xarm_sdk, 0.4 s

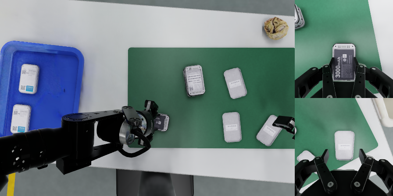R 231 -405 74, 0 0 -100, -53 -85 0, 74. L 234 7 32, -4 -36 -93, -99 14 -1, 47. Camera 307 31 695, 1 1 -100, 4 -100 -1
right.set_servo_cartesian([230.9, -404.6, 74.4, -179.9, -0.1, -32.2])
right.set_gripper_position(717)
left.set_servo_cartesian([234.2, 6.6, 32.4, -179.6, -21.2, -98.0])
left.set_gripper_position(458)

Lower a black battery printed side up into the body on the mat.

right.set_gripper_position(723)
left.set_servo_cartesian([234.6, 5.9, 29.7, -179.6, -21.3, -98.0])
left.set_gripper_position(392)
